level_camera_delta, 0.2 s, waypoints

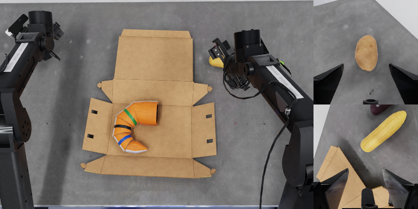R 183 752 521, -22 79 58, 55 59 -59, 63. L -400 778 622, -44 71 55, 63 -19 75, 85. Camera 848, -1 89 46, 100 1 0

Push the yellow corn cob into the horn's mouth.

R526506518478530503501 L501500500500500500501
